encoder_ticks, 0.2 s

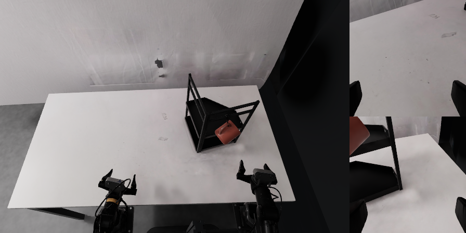R joints -4 11 -8 -3 21 10, 183 -317 176, 93 -14 -33, -17 -98 -6, 100. L joints -8 3 2 -1 26 5, 171 276 140, 91 -11 -40, -21 -96 -20, 100. Camera -97 26 1062, 53 0 -85, -3 -100 -2
1998,2171,1959,2019,2291,2160,100,1955,2078,2067,2040,2339,2104,100

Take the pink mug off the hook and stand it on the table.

2008,2396,1781,2094,2370,2213,100,1955,2078,2067,2040,2339,2104,100
